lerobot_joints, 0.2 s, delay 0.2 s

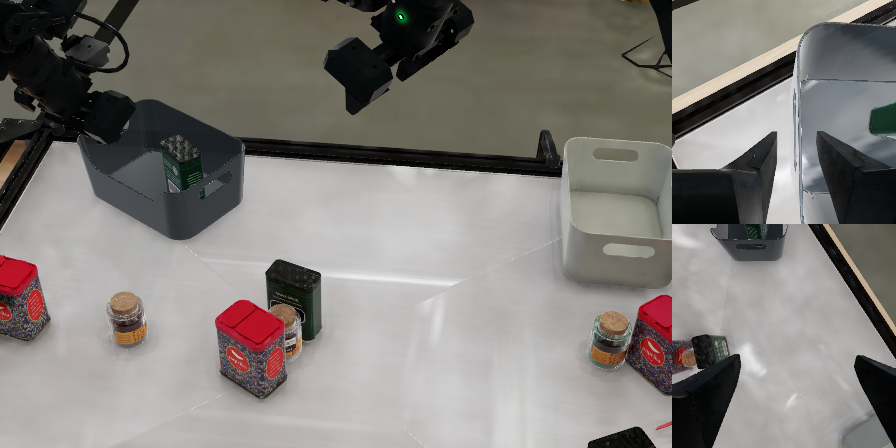R joints -19 110 119 -77 7 12, 160 -60 248, 22 31 -92, 84 -55 2, 79. L joints 67 84 44 -21 8 6, 297 311 67, 39 -33 -86, -52 -85 9, 26. Camera -747 -124 817, 76 9 -64, 12 -99 0
{"right_j1.pos": -18.9, "right_j2.pos": 110.2, "right_j3.pos": 119.0, "right_j4.pos": -77.4, "right_j5.pos": 6.7, "right_j6.pos": 12.5, "right_grip.pos": 99, "left_j1.pos": 67.4, "left_j2.pos": 83.6, "left_j3.pos": 43.7, "left_j4.pos": -21.1, "left_j5.pos": 7.8, "left_j6.pos": 5.9, "left_grip.pos": 33}

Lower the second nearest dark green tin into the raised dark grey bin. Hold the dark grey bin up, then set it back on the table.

{"right_j1.pos": -18.9, "right_j2.pos": 110.2, "right_j3.pos": 119.0, "right_j4.pos": -77.4, "right_j5.pos": 6.7, "right_j6.pos": 12.5, "right_grip.pos": 100, "left_j1.pos": 69.2, "left_j2.pos": 72.5, "left_j3.pos": 53.2, "left_j4.pos": -42.0, "left_j5.pos": 8.7, "left_j6.pos": 7.4, "left_grip.pos": 87}
